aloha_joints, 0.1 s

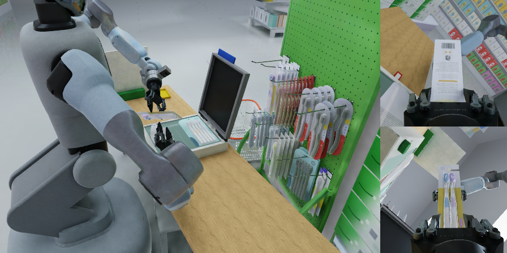R joints -13 27 -82 100 -72 -31 65, 280 -46 637, 26 93 26, -67 -2 74, 44. L joints 146 31 -79 -103 -93 13 56, 288 43 645, -29 -91 -30, -67 -3 74, 62. Camera -36 -909 1229, 38 75 -54, 89 -45 0
[2.547, 0.534, -1.372, -1.790, -1.621, 0.230, 0.980, 0.60, -0.225, 0.469, -1.436, 1.738, -1.249, -0.534, 1.127, 0.42]

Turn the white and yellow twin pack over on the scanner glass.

[2.547, 0.534, -1.372, -1.790, -1.621, 0.230, 0.980, 0.20, -0.250, 0.470, -1.403, 1.743, -1.258, -0.524, 1.117, 0.43]
